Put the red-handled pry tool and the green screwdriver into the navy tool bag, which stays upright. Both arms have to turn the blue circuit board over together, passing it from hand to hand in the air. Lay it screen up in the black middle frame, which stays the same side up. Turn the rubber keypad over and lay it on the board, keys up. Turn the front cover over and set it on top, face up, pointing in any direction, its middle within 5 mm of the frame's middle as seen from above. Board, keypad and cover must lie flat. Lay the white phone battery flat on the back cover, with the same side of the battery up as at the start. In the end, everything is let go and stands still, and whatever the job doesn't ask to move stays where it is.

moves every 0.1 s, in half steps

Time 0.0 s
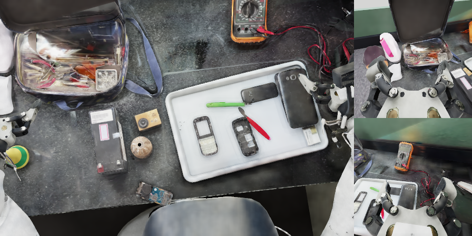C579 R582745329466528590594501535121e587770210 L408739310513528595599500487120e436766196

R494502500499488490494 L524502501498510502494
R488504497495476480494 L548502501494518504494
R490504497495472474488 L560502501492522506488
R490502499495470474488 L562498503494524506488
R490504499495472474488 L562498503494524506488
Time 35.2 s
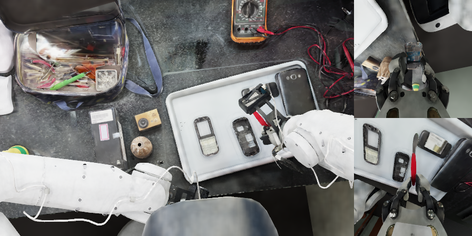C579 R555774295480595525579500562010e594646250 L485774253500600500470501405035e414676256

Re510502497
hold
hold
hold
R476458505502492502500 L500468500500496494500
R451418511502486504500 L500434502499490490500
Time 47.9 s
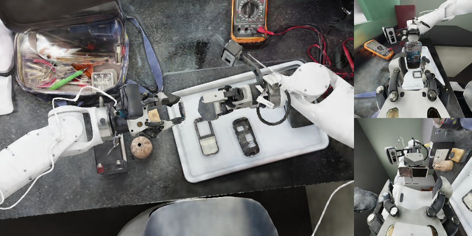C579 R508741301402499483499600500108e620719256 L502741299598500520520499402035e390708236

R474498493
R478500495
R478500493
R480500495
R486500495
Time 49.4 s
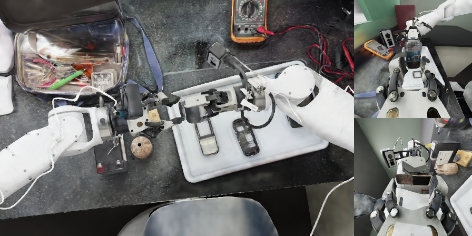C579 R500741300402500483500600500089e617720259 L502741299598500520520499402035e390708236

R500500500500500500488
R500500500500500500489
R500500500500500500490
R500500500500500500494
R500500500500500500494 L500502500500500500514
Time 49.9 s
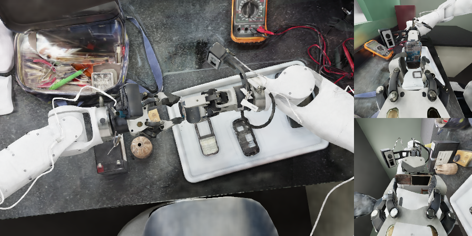C579 R500741300402500483500600500086e617720259 L502741299598500520520499402036e390708236

R500500500500500500494 L500502500500500500508
R500500500500500500504 L500502500500500500513
L498500500500500500506
L498500500500500500511
L498500500500500500507
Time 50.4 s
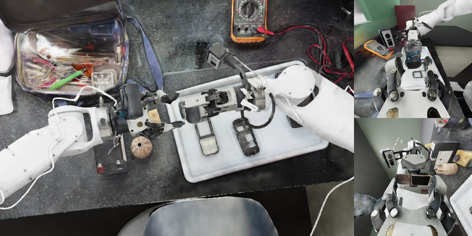C579 R500741300402500483500600500086e618720259 L502741299598500520520499402053e389708235

R520502503 L476500497
R540504506 L456500492
R544508508510492493500 L448502493500498506496
R536510504523482487500 L454502492497498512500
R528506504529476486500 L464502492495500524500
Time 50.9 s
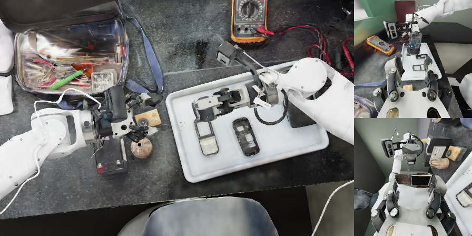C579 R508743299404508474505599510086e618718259 L493743298598507520520498402052e385705230

R526506501529476486500 L472502493492500532500
R524508499529476486500 L476500491494500534500
R524510499529476486500 L479502489494498534500e487476475
R522512497529476486500 L481506489494498534500e489480479
R524512497529476486500 L483504489494500534500
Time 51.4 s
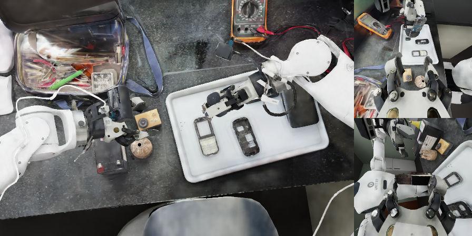C579 R515747298414529458513592537086e615714263 L487746295590538519522497402052e382698224

R524512495529476486500 L485508489494500534500
R522510495529476486500 L487510489494500534500
R522510493529476484500 L487512487494500534500
R522512493529476484500 L489512487494500536500
R522512493529474486500 L496504492497500520500
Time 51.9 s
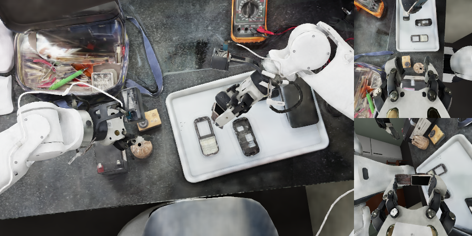C579 R522751296430552451514577562086e613709266 L483750292575564516523498403052e383692225

R523512491527474485500 L502496496
R523512491527476485500e496458508
R523512491529474486500e498452506
R524512493529474484500
R522512493529474484500
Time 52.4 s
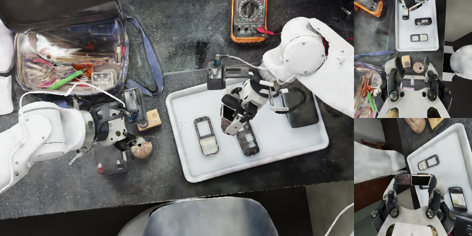C579 R528755295449572453507558581086e612701267 L483750292574565516523498403052e383692226

R523512491529476484500
R523512491529474486500e502456496
R525512491529474486500e502452494
R528512494529476484500
R525512491529476484500
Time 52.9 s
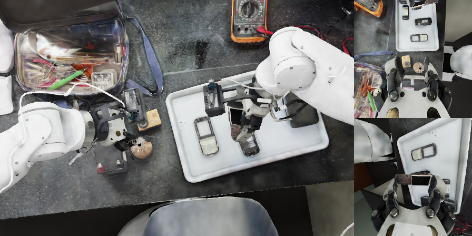C579 R534759293470589465494535594086e613694266 L483750292574565516523498403052e383692226

R522514493527476485500
R521514491527474485500e502464492
R520516493527474485500e502458492
R522516493529474484500
R520518493529474484500
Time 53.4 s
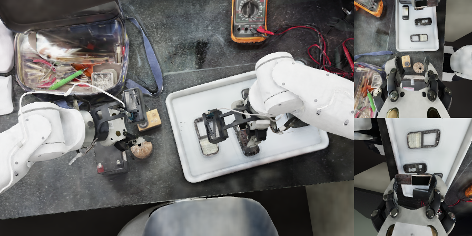C579 R540763292489598484476513596086e614688264 L483750292574565516523498403052e383692225

R516520493527476485500
R514522495527476485500e498476496
R506514494516484493500e494470498
R506510494506494496500
R506514500
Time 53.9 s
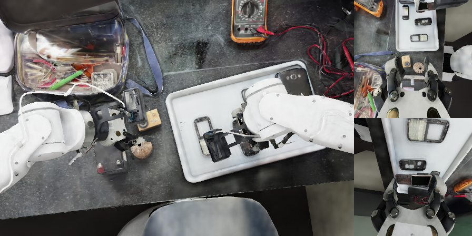C579 R542768291498600498464501593086e614685264 L483750292574565516523498403052e383692225

R504516498500498498500
R504516498e496490502
R504516498e496488500
R506514500502498498500
R504512500
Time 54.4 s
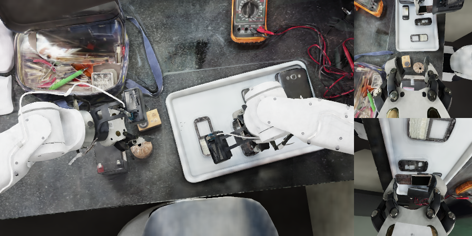C579 R543771291499600499463501593086e613684264 L483750292574565516523498403052e383692225

R502506498
hold
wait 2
R500522500
R498538500
R500534496
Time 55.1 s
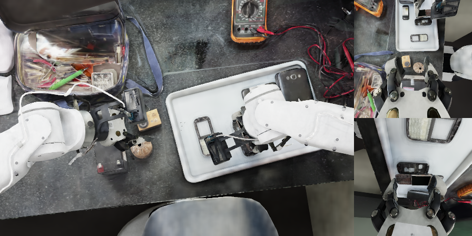C579 R543776291499600499462500593086e613686265 L483750292574565516523498403052e383692225

R500528498
R500526500
R500526500
R498520500
R500514500
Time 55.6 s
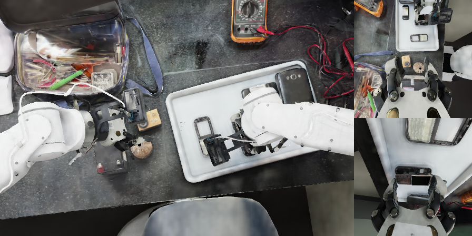C579 R543781291499600499462501593086e612689266 L483750292574565516523498403052e383692225

R500514500
R500516500
R500516500
R500514500
R500508502
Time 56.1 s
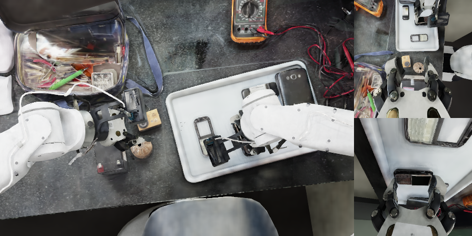C579 R544785291499600499462501593086e612691267 L483750292574565516523498403052e383692225

hold
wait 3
R498502500
R498504500
R500504500502500500514
R500502500502500500508
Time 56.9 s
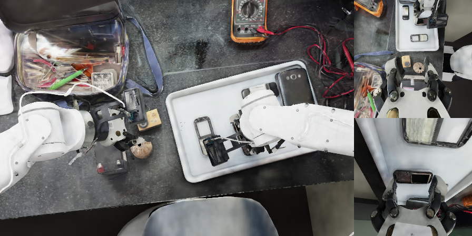C579 R543785291499600500462500593092e612691267 L483750292574565516523498403052e383692225

R500500498500500500507
hold
R500480498500504500500
R502460500500506502500
R498456504504520504494
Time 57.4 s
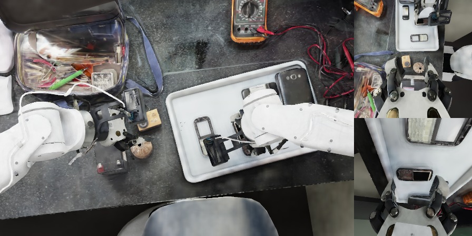C579 R543781290498600499467500594095e613689266 L483750292574565516523498403052e383692225

R498466506506532506494
R492474504506536508488
R490476505506536508488
R484482507504536508488
R482486507504536508488
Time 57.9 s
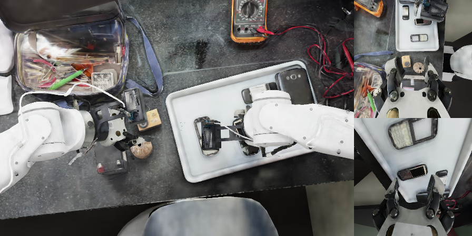C579 R540776292491600505500495600076e615688263 L483750292574565516523498403052e383692225

R480490507504536508488
R478494505504536508488
R476496507504536508488
R474498505504536508488
R474498505504536508488
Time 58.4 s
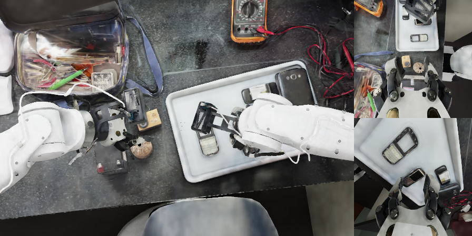C579 R535774294487598512535493594055e614689264 L483750292574565516523498403052e383692225

R476500505504534508488
R476500505504534508488
R474500505504536508488e489524511
R474502505504536508488e487528513
R474504503504534508488
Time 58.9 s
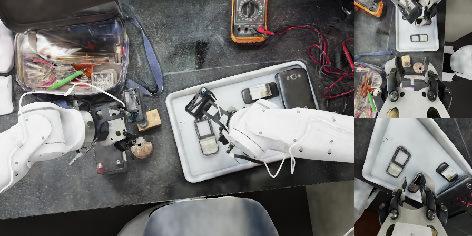C579 R530775297486597521564493576034e612693267 L483750292574565516523498403052e383692225

R474506503504534508488
R474506503504536508489
R476510501502536508493
R476512501502534508500
R480514503504532508500
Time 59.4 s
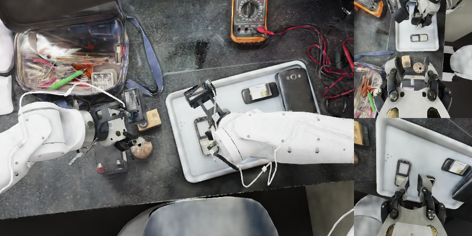C579 R524777298487595528586497551021e607697270 L483750292574565516523498403052e383692225

R484516501502528506500
R494512504504524502500
R501506514508524500500e447410511
R505508516508524500500
R499510510504522502500
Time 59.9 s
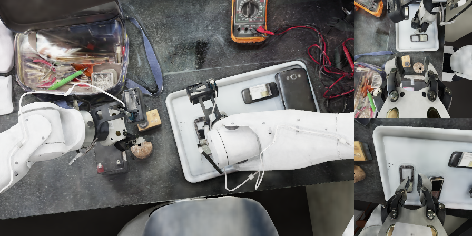C579 R522780298489594533595500531021e598683273 L483750292574565516523498403052e383692225

R498508504502516502500e474480505
R500502504502506500500e482482503
R502498504
hold
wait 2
R500504500
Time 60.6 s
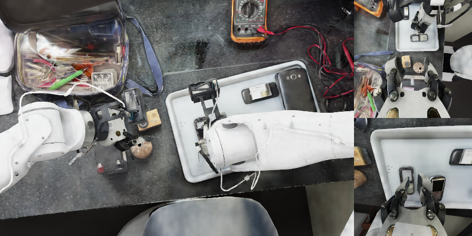C579 R522781299490593534596500526021e595681274 L483750292574565516523498403052e383692225

R500510498
R500512498e480480501
R500514498e474472501
R504510504
R502510502
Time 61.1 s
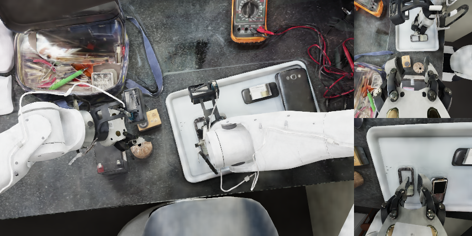C579 R521784299490593534596500527021e591678274 L483750292574565516523498403052e383692225

R500512498e478480501
R500516498e470474500
R504508504
R504504504
R500504500e476476497
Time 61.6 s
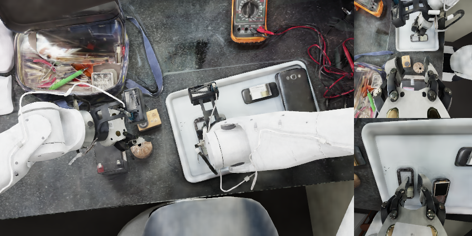C579 R521786298490594534596501526021e587675275 L483750292574565516523498403052e383692225

Re468468494
R504500504
R504502504
R500504502
Re474480497
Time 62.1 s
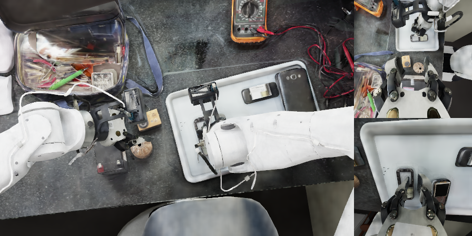C579 R521787298490593534596501526020e583671274 L483750292574565516523498403052e383692225

R500504500e470476494
R504504500
R504504500
R500500500
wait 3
R500500500500500500494
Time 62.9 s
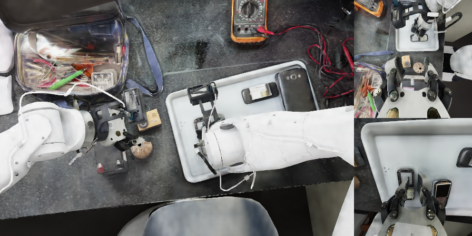C579 R521787299490593534596501527019e579668273 L483750292574565516523498403052e383692225

R500500500500500500494
R500500500500500500490
R500502500500500500492
R500502500500500500493e484488495
R500502498500500500495e482486495
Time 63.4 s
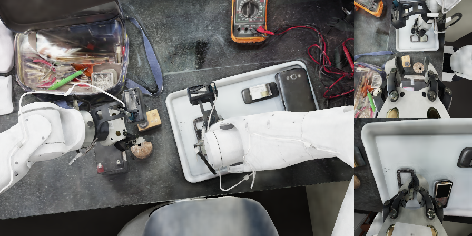C579 R521787299490593534596501526002e578668273 L483750292574565516523498403052e383692225

hold
hold
R500496500
R500492500
R500482500
R500476500
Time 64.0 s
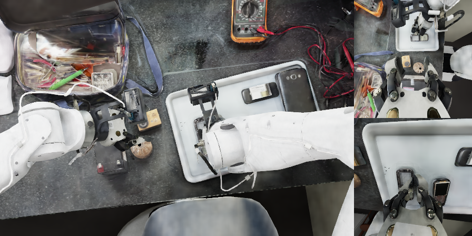C579 R521785298490593534596500527001e578666272 L483750292574565516523498403052e383692225

R498482502
R498492500e490486493
Re490490495
hold
hold
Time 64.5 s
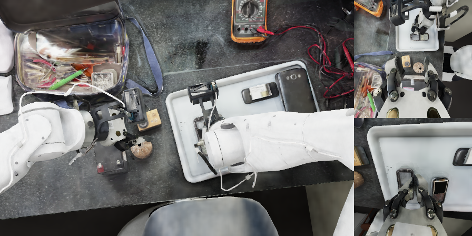C579 R521784298490593534596500527001e578664271 L483750292574565516523498403052e383692225

hold
R500496500486506499500
R502492498470512498500
R502484506468516498500
R500482506468516498500
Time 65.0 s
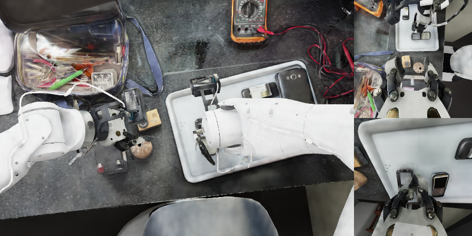C579 R522782297494599515598503518001e577663271 L483750292574565516523498403052e383692225

R500484504466516498500
R500484506466516498500
R502488504466516498500
R502488504466516498500
R502490502466516498500
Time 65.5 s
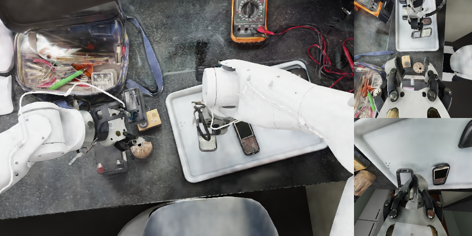C579 R522778296496599484600505503001e574665272 L483750292574565516523498403052e383692225

R502490502466516498500
R502490502466516498500
R502490504466516496500
R502490502464516496500
R502490502464516498500
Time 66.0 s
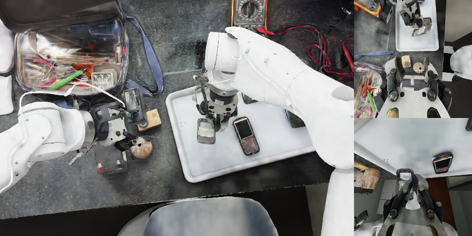C579 R523775295493588454599502488001e569672276 L483750292574565516523498403052e383692225

R500504506494504500500
R498516508524492501500
R494510498532486502500
R496508500532484504500
R496508500532484504500
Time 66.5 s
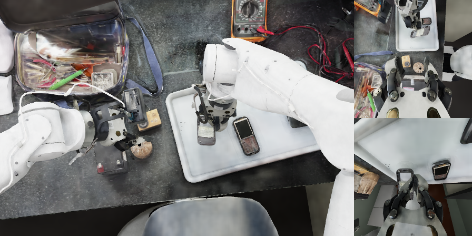C579 R523778297495596472600504497001e571669274 L483750292574565516523498403052e383692225

R496510500532486504500
R494510498530486504500
R496510498530484502500
R496510498532484502500
R496510498532484504500
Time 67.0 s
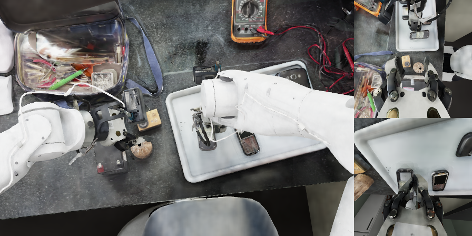C579 R522782298495600501599504511001e575664272 L483750292574565516523498403052e383692225

R496512496532486504500
R498512498532486502500
R498514494530484502500
R498514496530484502500
R500516494524488501500
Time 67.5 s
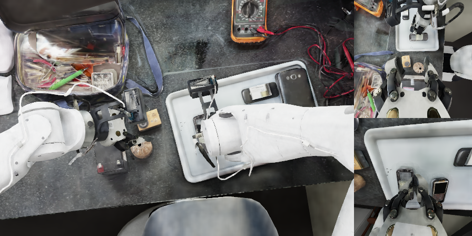C579 R521784299491595529597501525001e576664271 L483750292574565516523498403052e383692225

R502518492516492501500
R502514494506496500500
R500510496
R500504498500500500512
R500500498500500500512
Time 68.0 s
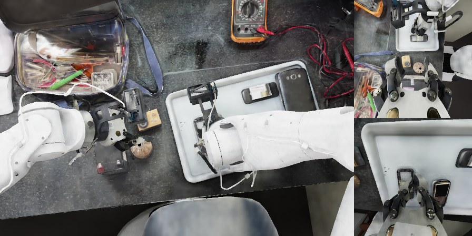C579 R521787299490594534596500527007e576665272 L483750292574565516523498403052e383692225

R500500498500500500517
R500498500500500500509
R500498500500500500507
hold
R500476498498500502500
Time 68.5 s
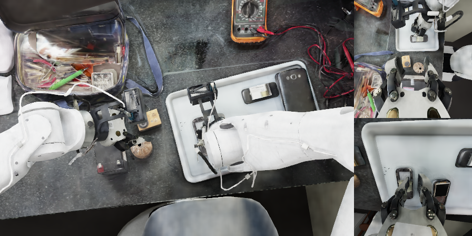C579 R521786298490594533596500528021e577664271 L483750292574565516523498403052e383692225

R502454500496500504500
R509438521491500512533
R518436533487498517533
R522446537491500514521
R528454536489502513500 L520512499497500512500
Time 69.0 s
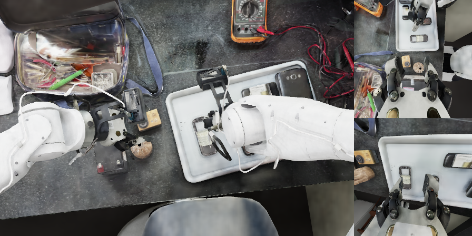C579 R524773302480595523595513529054e588657264 L483750292573566517524498403052e384691227

R536456532485500517500 L538524498495498526500
R546456535487500517500 L552526493494502530500
R545460528489500515500 L552526493494502530500
R543464524489502513500 L550526495492500530500
R545466522489502513500e557518477 L550526497493500528500
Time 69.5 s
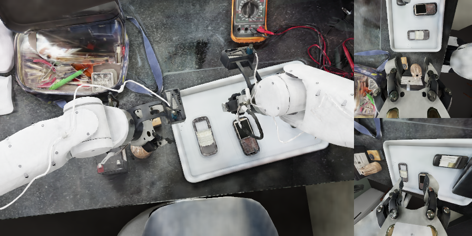C579 R534764307467594511592529528054e601657258 L494757291554583513526498403052e395687243

R545466520489500515500e555522479 L550526499495502528500e570496570
R543466520489500517500 L548526499494502530500e576498568
R545468522489500513500 L552526497492500530500
R547468521487500513500 L552528497492500530500
R547468521487500513500 L550528499495500528500
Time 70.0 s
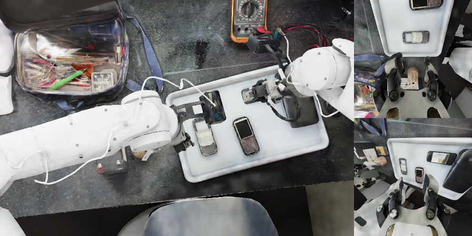C579 R545756311455589500586543526054e611662254 L506765290530595507526499404052e415686259

R547468521489500515500 L546530500494500530500
R545468520489500515500e530530496 L542534498494500530500
R545472518487502513500e526532499 L542536500494498530500
R525482513493502510500 L524522501497498518500
R521484513494500508500 L518524501497500514500
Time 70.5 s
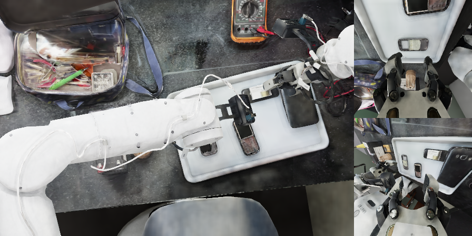C579 R554749314446584491581554522054e616667253 L514771290509600503527501404052e437686267

R526482509491498510500 L512532501495498516500
R529482514493500510500 L518534495495500516500
R518492507496500506500 L510520499497500510500
R506498504 L506516498e524490499
L504518498e518488499
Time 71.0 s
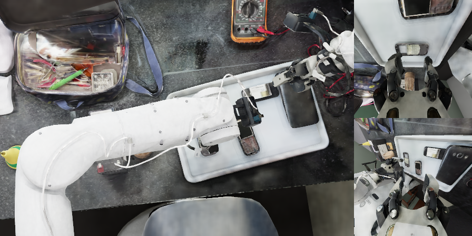C579 R558747316442581488578559520054e617669254 L517777289501600500528500404052e446687268

L502516502
L504514502
L506516500
L504518498
L504516498
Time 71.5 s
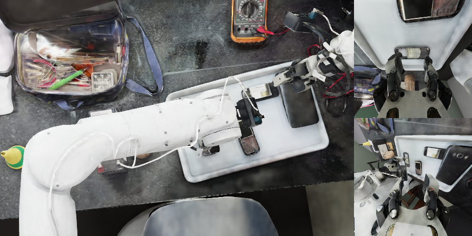C579 R558747316442581488578559520054e617669254 L518781290500600501528501404052e449688268

L502510498
L502506498e506492498
Le506492498
hold
hold
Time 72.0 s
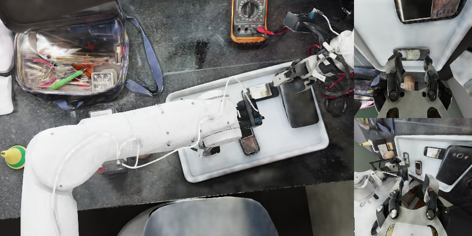C579 R558747316442581488578559520054e617669254 L518782290500600501528501404052e450687268

hold
L496504500
L494510500
L492514498
L492516498500498500500
L494516498
L496516498
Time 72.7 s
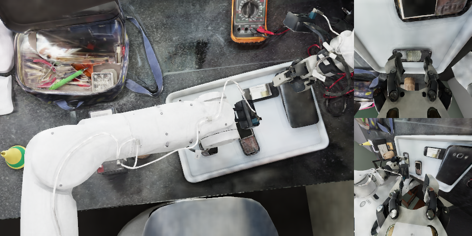C579 R558747316442581488578559520054e617669254 L517785290500600501528501404052e449688268

L498518498
L498518498
L500512498
L500508498
L500506500
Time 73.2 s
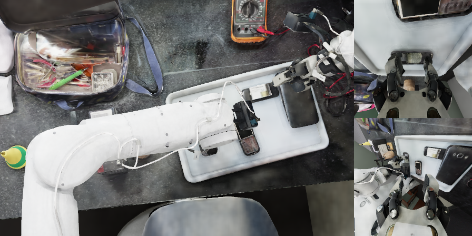C579 R558747316442581488578559520054e617669254 L517787290500600501528501404052e449690268

L500506498
L500506498
L502506498
L500506498
L500508498
L500500500
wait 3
L500500500500500500494
L500500500500500500494
L500500500500500500488
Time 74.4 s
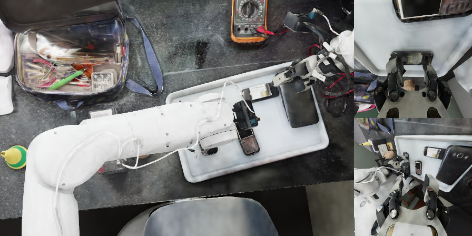C579 R558747316442581488578559520054e617669254 L517787290500600501528501404046e450690268

L500502500500500500491
L500502498500500500489
L500502498500500500493
L500500498500500500489
L500500498500500500494
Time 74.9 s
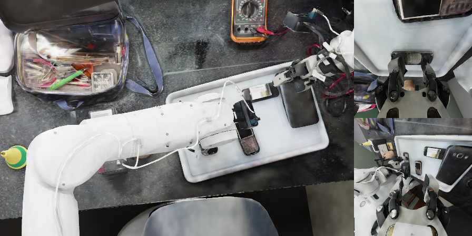C579 R558747316442581488578559520054e617669254 L517787290500600501528501404039e450690268

L500496498500500500494
L500492500500500500494
L500484500500500500504
L500474502
L502462504
